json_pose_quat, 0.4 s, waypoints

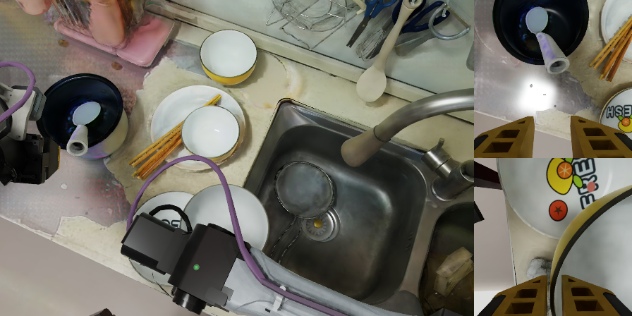R 132 70 138, 10 7 -99, 95 -31 8, 6. L 277 335 225, 41 -2 -91, -4 -100 1, 25. Camera 69 22 809, 35 1 -94, 6 -100 1
{"right": {"position": [0.132, 0.070, 0.138], "rotation": [0.002, 0.808, 0.587, 0.062], "gripper": 0.006}, "left": {"position": [0.277, 0.335, 0.225], "rotation": [0.009, 0.978, -0.018, 0.209], "gripper": 0.025}}

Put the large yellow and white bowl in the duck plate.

{"right": {"position": [0.128, 0.135, 0.158], "rotation": [0.013, 0.815, 0.574, 0.084], "gripper": 0.000}, "left": {"position": [0.278, 0.335, 0.225], "rotation": [0.007, 0.977, -0.018, 0.210], "gripper": 0.026}}
